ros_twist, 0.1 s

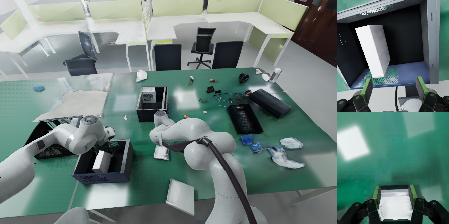R 602 -38 55, 0 0 -100, -28 -96 0, 60. L 428 324 247, 3 12 -99, -21 -97 -12, 87. Camera -45 -58 1095, 69 -3 -73, -7 -100 -2

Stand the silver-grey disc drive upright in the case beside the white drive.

right_twist: {linear: {x: 0.000, y: 0.000, z: 0.000}, angular: {x: 0.00, y: 0.00, z: 0.00}}
right_gripper: {position: 0.060}
left_twist: {linear: {x: -0.050, y: -0.091, z: -0.005}, angular: {x: 0.18, y: -0.06, z: -0.33}}
left_gripper: {position: 0.087}
